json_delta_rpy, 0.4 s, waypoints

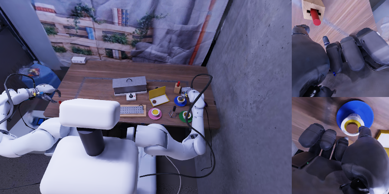R 560 -436 74, 2 6 -100, -96 28 0, 40, tips -53 -139 241, -48 -187 240, -19 -135 144, 4 -133 147, 21 -137 140. L 378 535 169, 4 9 -100, 100 -8 3, 39, tips -83 142 217, -83 191 217, -35 142 114, -14 141 109, 7 145 107. Camera -238 -211 1100, 60 6 -80, 10 -100 0

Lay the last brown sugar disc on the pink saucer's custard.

{"right": {"position": {"x": -24.8, "y": 139.2, "z": -10.9}, "rotation": {"roll": 4.0, "pitch": -0.7, "yaw": 9.2}, "grip": 0.45, "index": {"index_x": 0.2, "index_y": 0.6, "index_z": -0.1}}, "left": {"rotation": {"roll": -0.1, "pitch": 0.0, "yaw": -0.1}, "grip": 0.43, "thumb": {"thumb_x": 0.1, "thumb_y": 0.4, "thumb_z": 0.0}, "index": {"index_x": 0.2, "index_y": -0.5, "index_z": -0.1}, "middle": {"middle_x": 0.0, "middle_y": 0.1, "middle_z": -0.1}}}
